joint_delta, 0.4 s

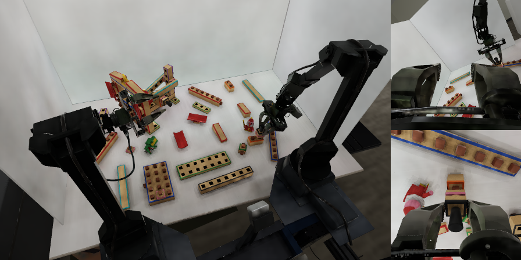R joints -20 5 51 28 37 59, 254 -311 84, 6 26 -96, -98 22 0, 31. L joints 5 6 41 -92 90 -10, 317 100 332, 11 -99 2, -83 -11 -55, 43. Camera -220 190 828, 60 -24 -76, -38 -92 -1

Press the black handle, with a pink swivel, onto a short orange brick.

R492507500505493470469 L500500500500500500501
